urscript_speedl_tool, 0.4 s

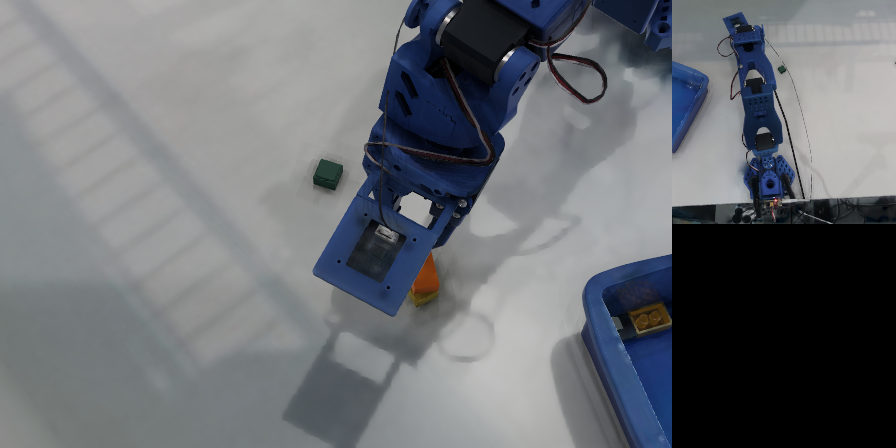R 43 491 237, -15 98 -14, -86 -6 51, 14. Camera 540, -1 90 44, 100 1 0

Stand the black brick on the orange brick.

speedl(in_tool([0.001, -0.009, 0.009, 0.03, -0.09, -0.05]), a=5)
rq_move(255)
